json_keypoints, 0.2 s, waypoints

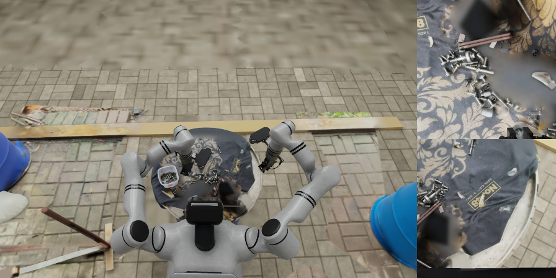R 350 -281 161, 0 0 -100, 50 -86 0, 16. L 362 90 92, -1 0 -100, -86 51 1, 14. Camera -156 -1 1227, 53 -1 -85, 0 -100 1
{"right": {"points": [350.2, -281.4, 280.7, 340.8, -265.7, 160.8, 358.8, -296.6, 160.6]}, "left": {"points": [362.9, 89.8, 211.7, 347.1, 98.9, 91.8, 376.7, 81.4, 91.5]}}

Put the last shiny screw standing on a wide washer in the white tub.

{"right": {"points": [350.0, -281.4, 280.4, 340.6, -265.8, 160.5, 358.5, -296.6, 160.3]}, "left": {"points": [361.0, 139.9, 231.1, 351.9, 145.5, 111.2, 369.2, 135.4, 111.1]}}
